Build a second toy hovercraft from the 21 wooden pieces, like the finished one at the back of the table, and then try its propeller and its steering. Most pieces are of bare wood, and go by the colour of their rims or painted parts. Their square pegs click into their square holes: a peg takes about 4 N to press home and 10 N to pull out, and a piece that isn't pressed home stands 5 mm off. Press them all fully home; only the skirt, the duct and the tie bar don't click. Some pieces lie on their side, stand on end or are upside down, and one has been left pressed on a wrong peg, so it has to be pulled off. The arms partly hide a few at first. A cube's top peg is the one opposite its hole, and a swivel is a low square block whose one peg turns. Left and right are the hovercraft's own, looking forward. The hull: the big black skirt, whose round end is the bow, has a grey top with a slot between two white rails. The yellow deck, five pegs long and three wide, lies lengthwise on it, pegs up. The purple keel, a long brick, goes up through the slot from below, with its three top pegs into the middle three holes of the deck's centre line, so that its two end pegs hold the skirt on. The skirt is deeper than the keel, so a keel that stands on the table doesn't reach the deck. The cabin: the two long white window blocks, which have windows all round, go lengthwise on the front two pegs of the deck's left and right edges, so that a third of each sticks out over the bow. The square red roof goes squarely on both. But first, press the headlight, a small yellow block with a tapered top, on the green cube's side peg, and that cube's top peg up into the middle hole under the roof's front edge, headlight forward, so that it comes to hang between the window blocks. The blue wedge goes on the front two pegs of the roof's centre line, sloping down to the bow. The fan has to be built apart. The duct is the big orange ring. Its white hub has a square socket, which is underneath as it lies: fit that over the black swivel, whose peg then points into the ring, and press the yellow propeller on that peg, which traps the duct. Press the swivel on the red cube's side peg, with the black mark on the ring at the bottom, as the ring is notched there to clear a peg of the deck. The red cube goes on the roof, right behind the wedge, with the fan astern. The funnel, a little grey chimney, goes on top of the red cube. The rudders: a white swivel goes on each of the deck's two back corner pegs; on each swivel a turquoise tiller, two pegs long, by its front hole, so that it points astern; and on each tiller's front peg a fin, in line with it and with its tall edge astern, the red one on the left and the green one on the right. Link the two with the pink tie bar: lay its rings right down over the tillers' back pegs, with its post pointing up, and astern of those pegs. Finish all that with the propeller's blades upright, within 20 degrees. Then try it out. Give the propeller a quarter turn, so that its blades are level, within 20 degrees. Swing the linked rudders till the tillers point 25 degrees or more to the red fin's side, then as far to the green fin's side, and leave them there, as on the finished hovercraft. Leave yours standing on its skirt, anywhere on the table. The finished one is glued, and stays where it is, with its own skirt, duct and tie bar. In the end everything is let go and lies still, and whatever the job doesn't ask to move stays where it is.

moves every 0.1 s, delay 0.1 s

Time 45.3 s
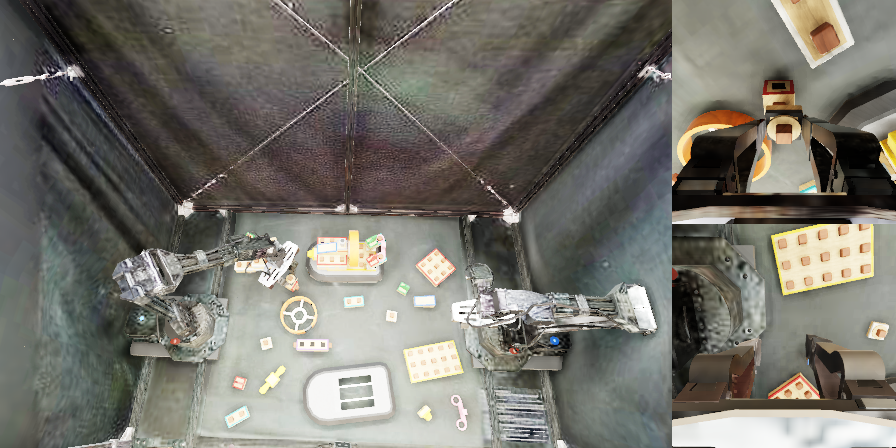C564 R591759301499600500400499503040 L463791343517598492446502416030

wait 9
L499502499
L498505499499499501490
L498505499
L498505500499499502490
L499505500
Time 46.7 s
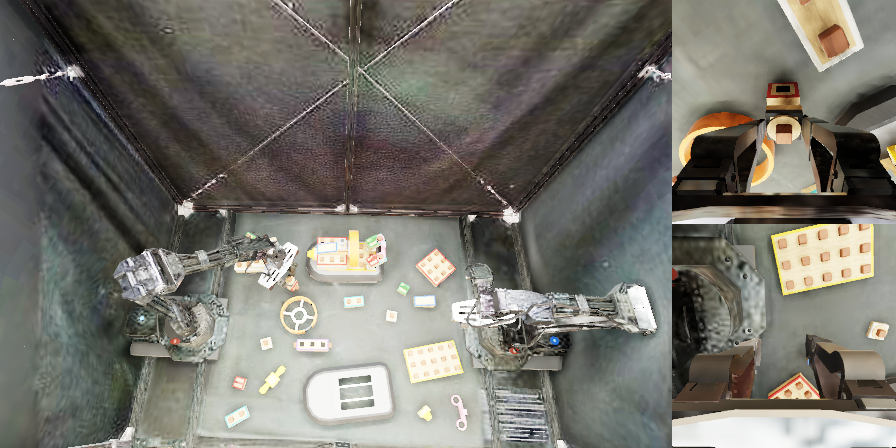C564 R591759301499600500400499503040 L462793342515598491447500415030

L499505499
L500502501
hold
hold
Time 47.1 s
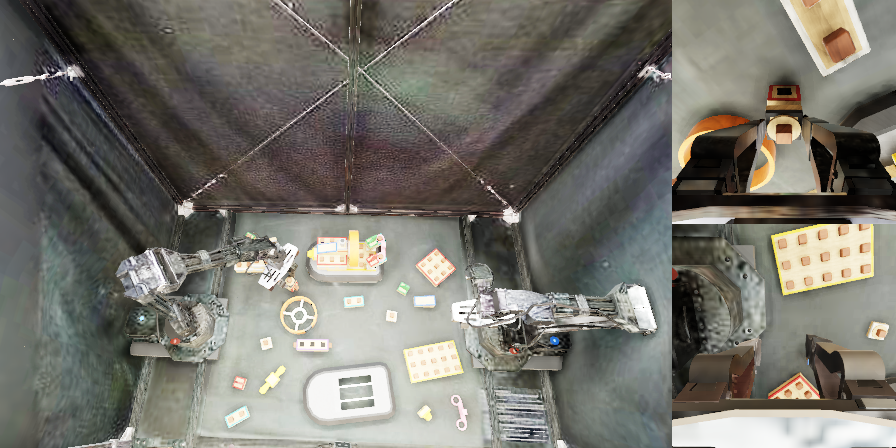C564 R591759301499600500400499503040 L462794342515598490447500415030

hold
L500502500
L500504500
L500506500
L500507500
L499508499499500501490
L497507498
